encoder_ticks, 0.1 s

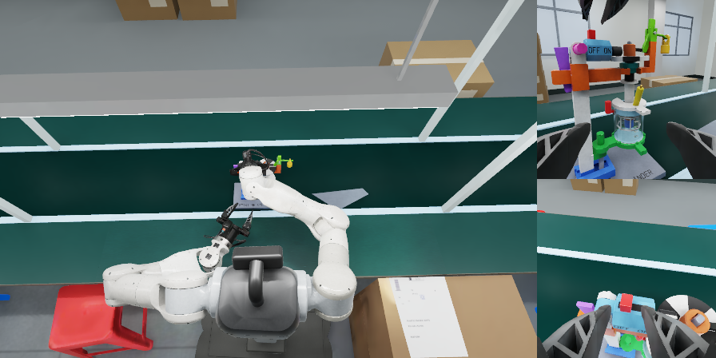R joints -29 -78 31 -99 106 37 -87, 536 51 335, 75 13 -65, 16 -99 0, 30. L joints 64 -26 -7 -121 -38 -23 39, 389 75 212, 86 -50 -6, -50 -87 1, 70. Camera -152 -30 1395, 50 0 -86, -2 -100 -1
1715,1161,2401,925,3258,2470,1055,30,2776,1750,1967,675,1618,1781,2488,70

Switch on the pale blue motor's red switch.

1716,1156,2388,976,3219,2471,1110,30,2776,1750,1967,675,1618,1781,2488,70
